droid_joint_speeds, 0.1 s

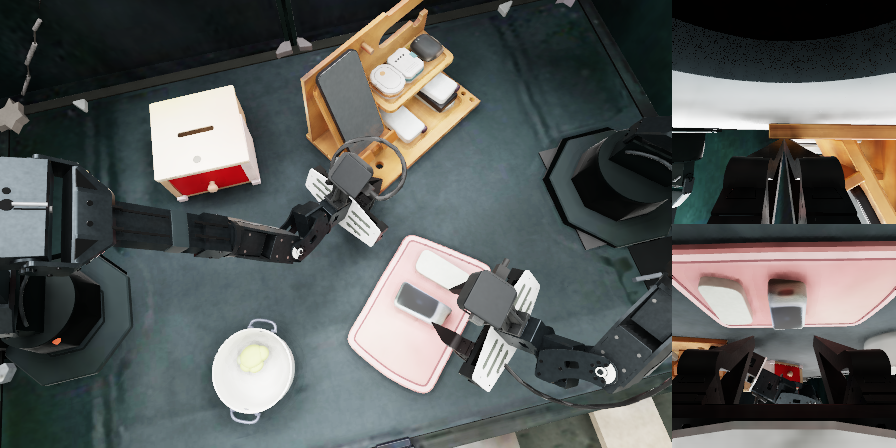R joints 43 10 30 -52 63 121, -141 -120 73, 50 51 -71, -71 71 1, 52. L joints -1 31 22 -55 -38 32, 90 -81 23, 48 -77 -41, 85 53 -1, 0. Camera -181 22 665, 32 -3 -95, -22 -97 -5

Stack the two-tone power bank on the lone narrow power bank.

[0.00, -0.02, 0.02, 0.00, 0.01, 0.00, 0.04, 0.00, -0.01, 0.01, -0.03, 0.02, 0.04, 1.00]
